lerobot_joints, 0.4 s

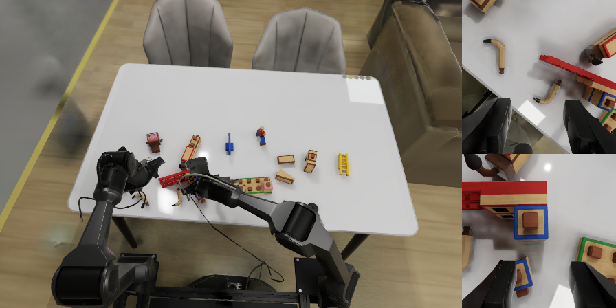R joints 63 123 -102 -21 53 55, 285 126 80, 39 14 -91, 35 -94 1, 41. L joints 3 74 -60 0 68 -45, 244 296 179, 26 1 -97, 66 -73 17, 41. Camera -101 13 960, 51 4 -86, 7 -100 0
{"right_j1.pos": 62.6, "right_j2.pos": 123.2, "right_j3.pos": -102.3, "right_j4.pos": -21.3, "right_j5.pos": 52.9, "right_j6.pos": 55.2, "right_grip.pos": 43, "left_j1.pos": 3.2, "left_j2.pos": 73.8, "left_j3.pos": -60.2, "left_j4.pos": -0.1, "left_j5.pos": 68.5, "left_j6.pos": -45.1, "left_grip.pos": 43}

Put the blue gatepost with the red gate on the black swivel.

{"right_j1.pos": 63.0, "right_j2.pos": 123.1, "right_j3.pos": -102.6, "right_j4.pos": -24.8, "right_j5.pos": 49.2, "right_j6.pos": 56.7, "right_grip.pos": 44, "left_j1.pos": 3.2, "left_j2.pos": 74.4, "left_j3.pos": -60.4, "left_j4.pos": 0.2, "left_j5.pos": 67.9, "left_j6.pos": -45.1, "left_grip.pos": 44}
